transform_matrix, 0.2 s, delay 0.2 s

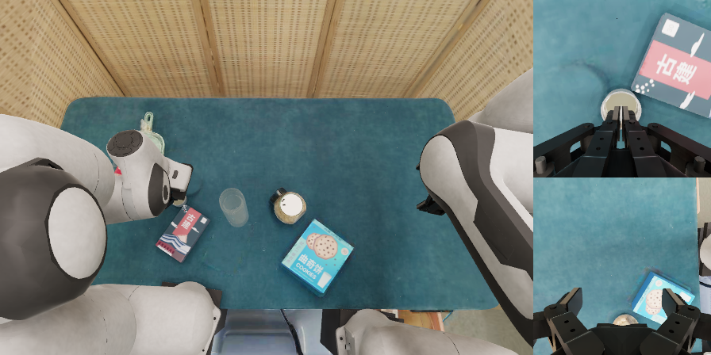R 326 -256 302, -3 3 -100, -100 5 3, 85. L 304 352 50, 0 -1 -100, -100 3 0, 3. Camera 77 41 875, 36 5 -93, 14 -99 0
right matrix: -0.053 -0.998 -0.032 0.326 -0.998 0.052 0.027 -0.256 -0.025 0.034 -0.999 0.302; gripper: 0.085
left matrix: -0.029 -1.000 -0.004 0.304 -1.000 0.029 -0.005 0.352 0.005 0.003 -1.000 0.050; gripper: 0.003

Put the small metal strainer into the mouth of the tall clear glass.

left matrix: -0.029 -1.000 -0.004 0.301 -1.000 0.029 -0.005 0.347 0.006 0.003 -1.000 0.091; gripper: 0.000
